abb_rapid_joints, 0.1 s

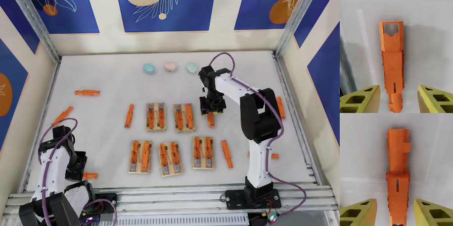R joints 19 118 88 -60 1 16, 365 -184 32, -1 -1 -100, 6 -100 1, 36. L joints 18 55 29 -63 -2 -67, 115 350 37, 1 5 -100, 100 -7 1, 35. Camera -178 -4 954, 51 0 -86, -3 -100 -2
T_ROB_R: MoveAbsJ [19.2,118.1,88.0,-60.2,0.8,16.1], vmax, fine, tool0;
T_ROB_R: g_MoveTo 36.2;
T_ROB_L: MoveAbsJ [17.9,55.2,29.5,-62.7,-2.3,-67.0], vmax, fine, tool0;
T_ROB_L: g_MoveTo 34.7;

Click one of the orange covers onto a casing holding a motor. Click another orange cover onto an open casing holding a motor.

T_ROB_R: MoveAbsJ [19.0,117.2,87.8,-60.3,0.6,16.0], vmax, fine, tool0;
T_ROB_R: g_MoveTo 35.7;
T_ROB_L: MoveAbsJ [18.4,53.6,28.8,-62.5,-4.0,-67.8], vmax, fine, tool0;
T_ROB_L: g_MoveTo 35.5;
